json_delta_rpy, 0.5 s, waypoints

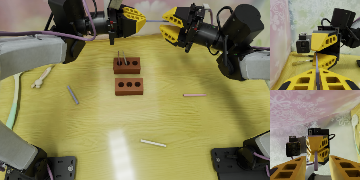R 337 -65 251, 37 93 6, -14 12 -98, 30. L 336 2 264, 7 -100 0, -99 -7 12, 4. Camera -44 45 634, 43 -4 -90, -5 -100 2

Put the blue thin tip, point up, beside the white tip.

{"right": {"position": {"x": -0.3, "y": 10.6, "z": 4.1}, "rotation": {"roll": 0.0, "pitch": -0.5, "yaw": 1.5}}, "left": {"position": {"x": 0.0, "y": 0.0, "z": -0.6}, "rotation": {"roll": 0.1, "pitch": 0.2, "yaw": 0.0}, "grip": 0.00}}
